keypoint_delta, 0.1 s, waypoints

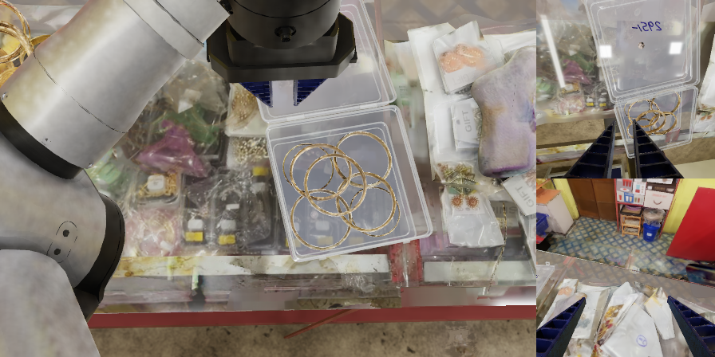R 515 457 314, -23 58 78, 96 -1 29, 103. L 86 608 263, 14 99 -2, 99 -14 5, 23. Camera 704, 11 95 28, 99 -12 0

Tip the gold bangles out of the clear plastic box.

L504526493486502468478493454
